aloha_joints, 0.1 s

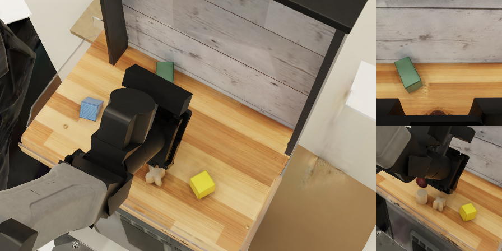R joints 3 90 34 21 4 2, 377 11 18, 81 -2 -59, -2 -100 1, 29. Camera 82 -197 841, 36 21 -91, 50 -87 0
[0.056, 1.579, 0.585, 0.367, 0.067, 0.031, 0.40]

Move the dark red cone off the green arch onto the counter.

[0.056, 1.572, 0.568, 0.391, 0.055, 0.022, 0.25]
